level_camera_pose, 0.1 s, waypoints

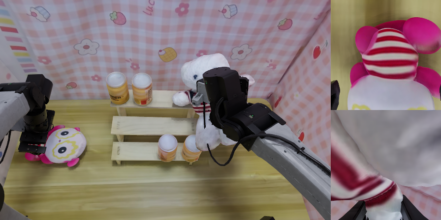R 225 457 385, 45 36 82, -15 -87 47, 31. L -383 653 294, -32 95 -4, -7 2 100, 98. Camera 758, 4 84 54, 100 -4 0
R556614346545536582485413547031 L404663324468595496493502600098

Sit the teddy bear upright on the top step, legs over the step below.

R554612347542535584493409541000 L404663323468595496493502600098
